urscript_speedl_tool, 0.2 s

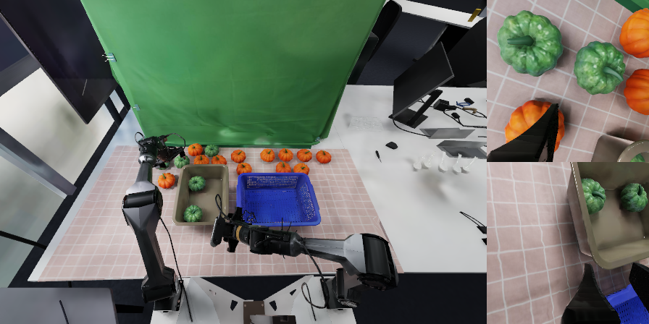R -47 696 256, -48 76 44, 16 -41 90, 43. L -323 744 594, 9 92 39, 90 -24 37, 98. Camera 852, 2 78 62, 100 -3 0

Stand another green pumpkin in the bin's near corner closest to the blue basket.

speedl(in_tool([-0.020, -0.005, 0.034, 0.00, 0.05, -0.28]), a=5) # right
rq_move(149) # right
speedl(in_tool([0.022, 0.020, 0.061, 0.14, 0.03, -0.04]), a=5) # left
rq_move(4) # left
